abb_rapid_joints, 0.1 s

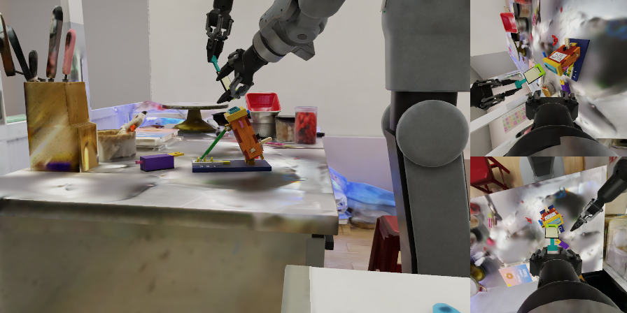R joints -123 -74 89 90 16 15 -67, 514 -43 285, 20 -3 -98, 21 98 2, 34. L joints 155 25 -87 -129 29 26 16, 475 62 206, 67 -54 -51, -15 58 -80, 65. Camera 256 1110 236, 17 -97 -18, -99 -17 0
T_ROB_R: MoveAbsJ [-122.6,-74.2,88.5,90.5,15.9,14.7,-67.2], vmax, fine, tool0;
T_ROB_R: g_MoveTo 33.5;
T_ROB_L: MoveAbsJ [154.7,24.6,-87.3,-129.4,29.0,25.8,15.5], vmax, fine, tool0;
T_ROB_L: g_MoveTo 64.8;

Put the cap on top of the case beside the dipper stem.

T_ROB_R: g_MoveTo 0.0;
T_ROB_L: MoveAbsJ [157.2,22.6,-87.8,-126.7,25.7,23.0,9.6], vmax, fine, tool0;
T_ROB_L: g_MoveTo 66.0;
